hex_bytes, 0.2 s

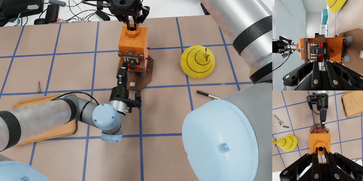R -43 508 512, 0 100 2, -99 0 16, 25. L -83 653 420, 13 0 99, 0 100 0, 20. Camera 798, -5 91 42, 100 5 0

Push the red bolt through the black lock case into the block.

800800800800800800B8C8057FF7FE8008008009AF
